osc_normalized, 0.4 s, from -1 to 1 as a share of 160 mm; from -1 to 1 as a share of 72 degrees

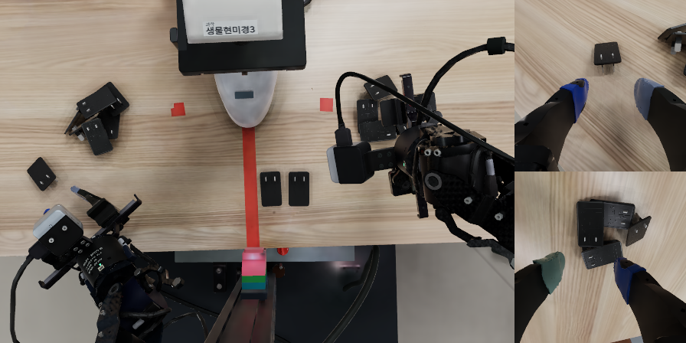R 233 -188 75, 28 3 -96, 95 16 28, 43. L 155 265 40, 65 63 -43, 66 -74 -9, 40. Camera 154 -29 714, 6 3 -100, -2 -100 -3

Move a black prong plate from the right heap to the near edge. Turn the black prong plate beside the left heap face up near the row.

[0.000, 0.000, 0.000, 0.000, 0.000, 0.000, 0.15, 0.010, 0.013, -0.004, -0.019, -0.054, 0.024, 0.21]
